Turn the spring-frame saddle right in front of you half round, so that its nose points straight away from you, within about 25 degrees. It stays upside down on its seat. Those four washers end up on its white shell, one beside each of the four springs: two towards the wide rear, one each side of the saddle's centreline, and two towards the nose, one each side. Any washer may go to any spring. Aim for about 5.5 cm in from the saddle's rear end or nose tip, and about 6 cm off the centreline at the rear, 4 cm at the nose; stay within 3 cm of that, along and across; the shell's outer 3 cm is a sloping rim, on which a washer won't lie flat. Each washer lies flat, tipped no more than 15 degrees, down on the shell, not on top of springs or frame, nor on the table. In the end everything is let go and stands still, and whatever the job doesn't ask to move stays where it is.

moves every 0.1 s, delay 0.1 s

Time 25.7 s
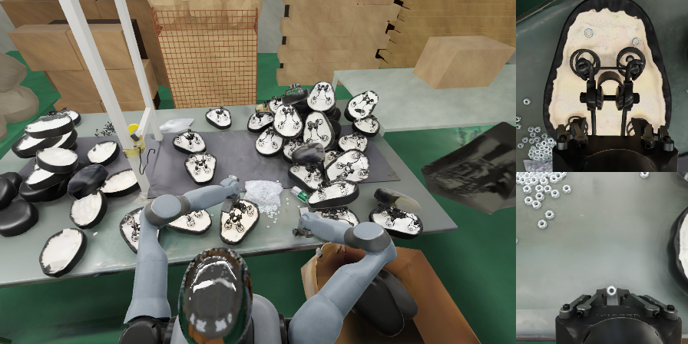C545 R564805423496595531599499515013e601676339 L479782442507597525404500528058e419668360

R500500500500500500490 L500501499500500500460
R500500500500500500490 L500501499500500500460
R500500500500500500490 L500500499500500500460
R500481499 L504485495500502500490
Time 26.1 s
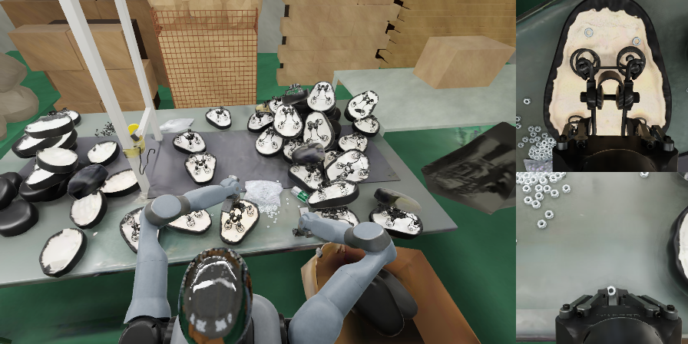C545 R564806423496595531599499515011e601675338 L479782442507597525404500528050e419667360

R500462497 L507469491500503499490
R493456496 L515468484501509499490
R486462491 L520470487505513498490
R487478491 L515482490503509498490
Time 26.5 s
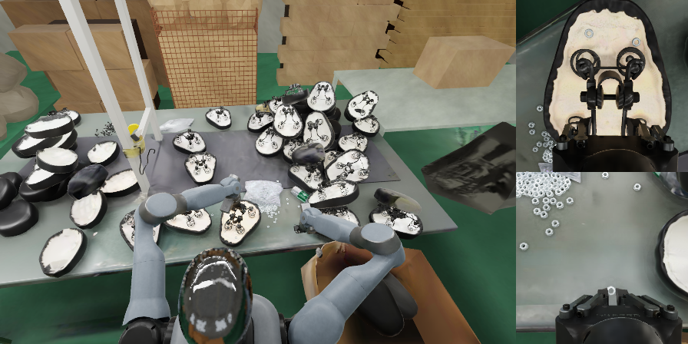C545 R564793421497595531599498515012e604670334 L482776436509597523407500536050e417663358

R484483489e498483497 L517487486502510498490
R480484483e496481498 L520485484504514499490
R474481481 L521483484504517498490
R473483480 L519485487503519497490e499483494
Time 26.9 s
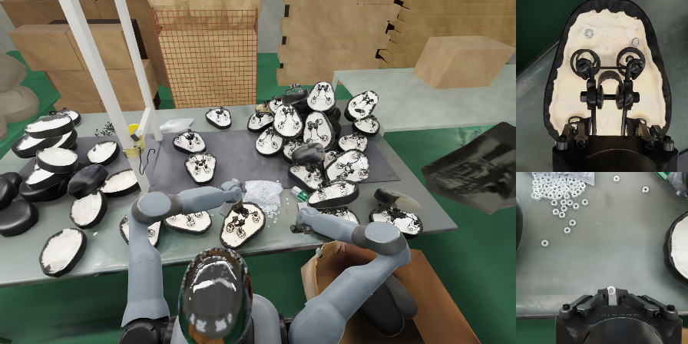C545 R557786416497595531599498514012e604664332 L487773428514596523415500553050e414659356

R483490487 L511488494502519498490e503483494
R492495496 L505488500503518500490
R499498500e494490502 L504490504502518500490
Re493488503 L503490505502518499490
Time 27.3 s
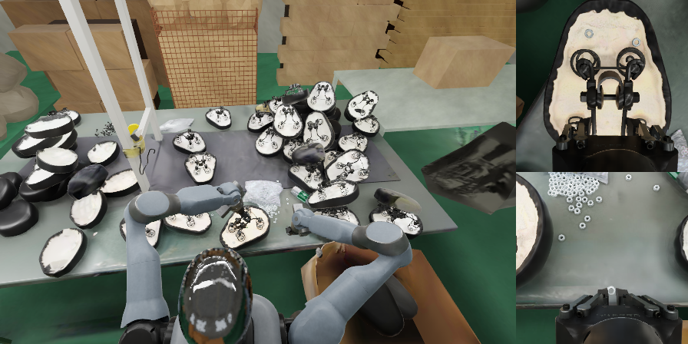C545 R552783412496595531599499515012e604662331 L492772422522596519433501575050e414655355

R499498501 L501491508502517499490e513485497
L501492507501517499490e517484498
L500489508502518500490
L499488512503518499490
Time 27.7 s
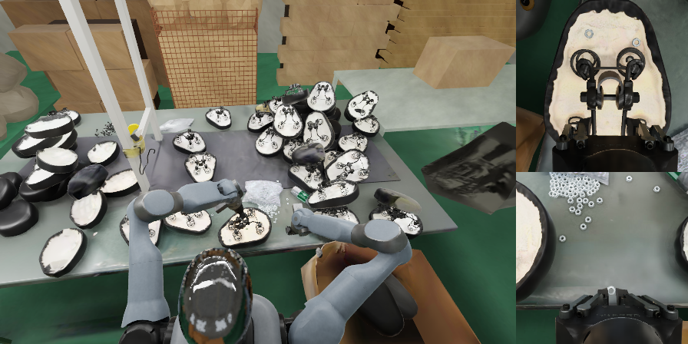C545 R552783412496595531599499515012e603659332 L492773420526596511456502590050e418653355

Re492488504 L499489511503518499490
Re491487504 L501490509502518500490
L501492507502518500490
L501493507502518500490
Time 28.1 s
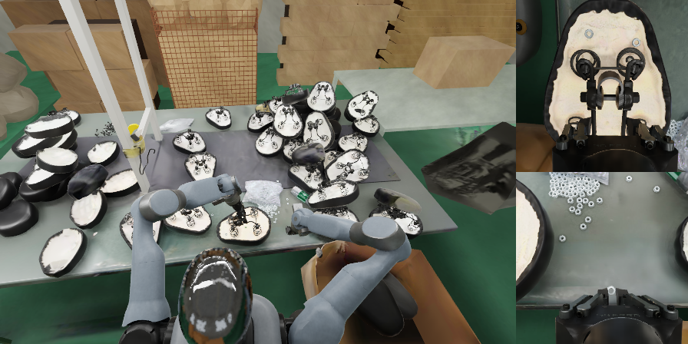C545 R552783412496595531599499515012e601657333 L491772421528596504482501598050e421653356

L500493507501518500490e500512505
L500492508502518500490e499514505
Re491489504 L502491508502517499490
Re491488504 L502491507502518499490
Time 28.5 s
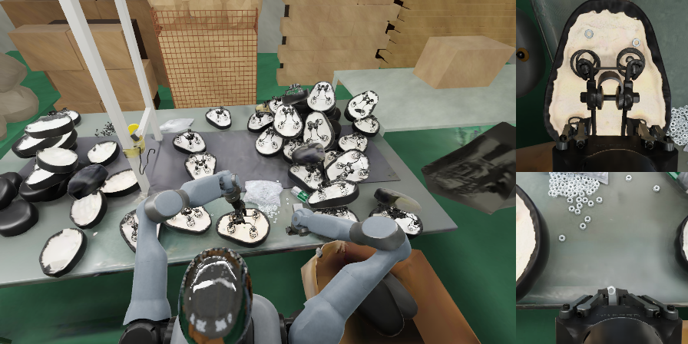C545 R552783412496595531599499515012e600657333 L489772421527596497509501600050e423658358

L500493506502518500490
L497494506501518501490e503514505
L496494506502518501490e501515505
L499493507502517499490
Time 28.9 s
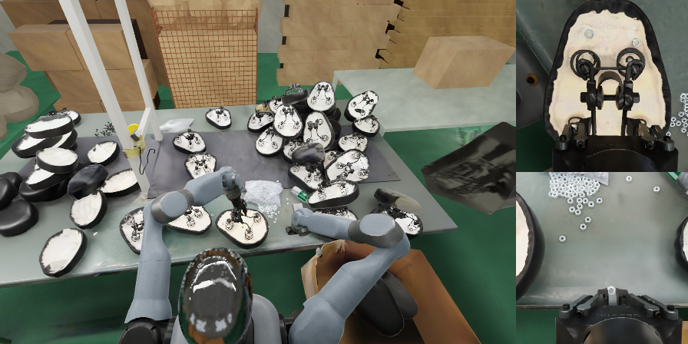C545 R552783412496595531599499515012e599654334 L488772421523597490537501593050e426662359

Re493491503 L497493505502518499490
Re492491503 L495495505502518500490
L493496505502518500490
L491496505502518501490
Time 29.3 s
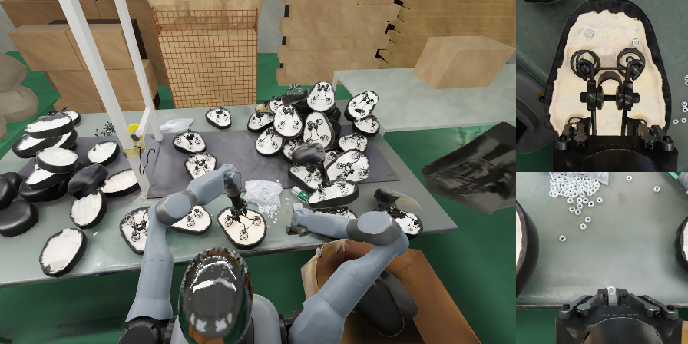C545 R552783412496595531599499515012e597652334 L485772420520597485560500580050e428666360

L489497505502517501490
L488497504502518500490e497508502
L488499503502518500490e494509501
Re493492503 L488500502502517500490
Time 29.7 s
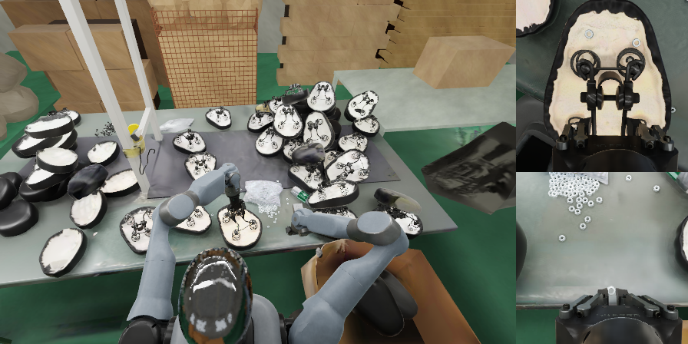C545 R552783412496595531599499515012e597652335 L480774420513597481580501560050e429669361

Re492492503 L491504503502516500490
L492507503502513500490
L494508503502510500490
L497502503501505500490e493508501
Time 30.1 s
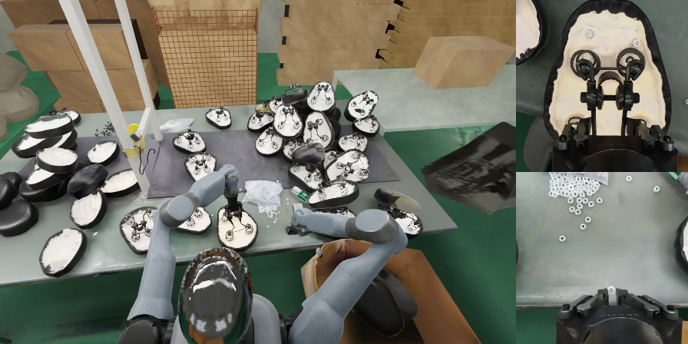C545 R552783412496595531599499515012e595650335 L475777420508598480591501542050e429673362

L500501503e492510501
L503501504
L502501504
Re494494502 L501500504
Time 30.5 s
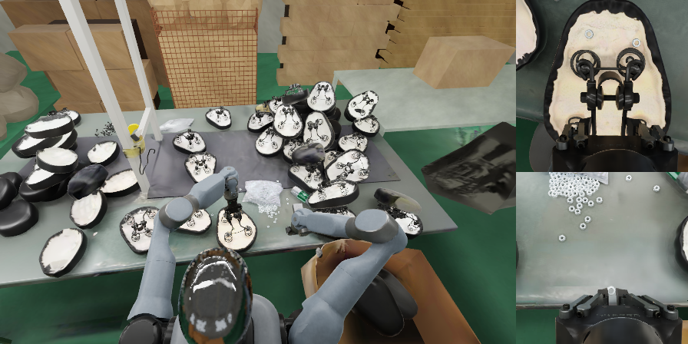C545 R552783412496595531599499515012e595650335 L475780420507598480592501539050e428676362

Re493494502 L501500504
L500501504
L500502504e496506500
L501501503e496505500
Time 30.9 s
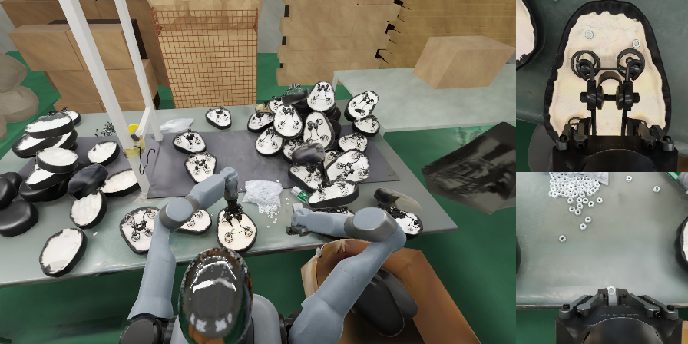C545 R552783412496595531599499515012e594649336 L475782420507598480592501539050e428677362

L502500502
L501500502
L501500502
L501500502
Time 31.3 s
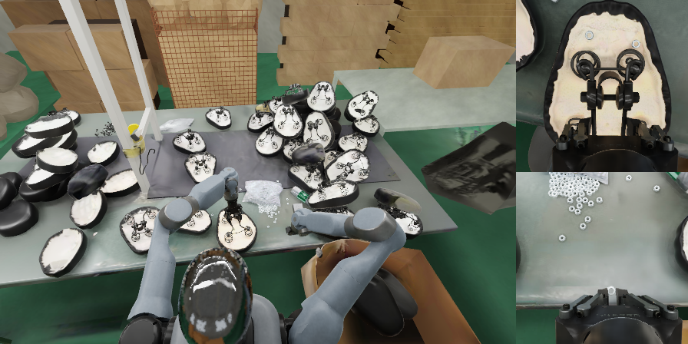C545 R552783412496595531599499515011e593649336 L475782421507598480592501539050e427678362

L501499502
L501499502
L501499502
L501499502
L501499502
L501499502
L501499502
L501499502
L501499502
R486500497 L501499502501500499526
R472501494500502500490 L501499502501500499526
R464502491 L501484500502498500523
R468503490499501500490e494509511 L499469496503497502508
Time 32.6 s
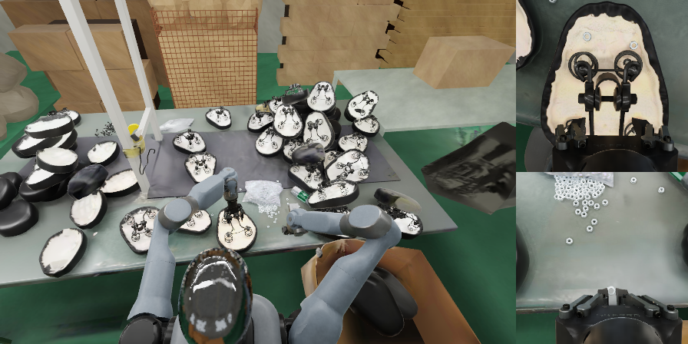C545 R545782411497595532599499513011e591649338 L475782421509598481591500540070e426677362

R476502493e500512507 L500467497503498501500
R472502492500502501490 L493473495503499501500
R468502491500503500490 L484475493503497502500
R462502489 L473478495504497503500
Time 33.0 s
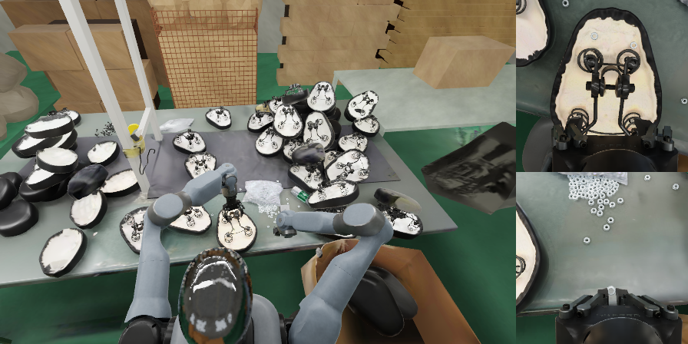C545 R535783409498595532600498509011e588652343 L473770420508599486590499545075e420668360

R463502490499501500490e494520514 L469486494503498503500
R464502490500502500490e499526513 L467493492502498502500
R463503489499503501490 L466494493502497502500
R462502489499502501490 L466493493503497502500e481477486
